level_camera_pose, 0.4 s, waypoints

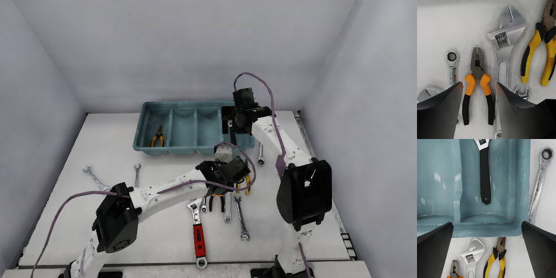R 123 635 552, -1 73 68, 100 0 2, 92. L 41 724 364, 3 76 65, 100 0 -6, 47. Camera 799, 0 79 62, 100 0 0
R531659388499573568600500502092 L510681341503576565600500494047

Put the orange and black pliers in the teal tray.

R531659388499573568600499502093 L510695347503576565600501495047
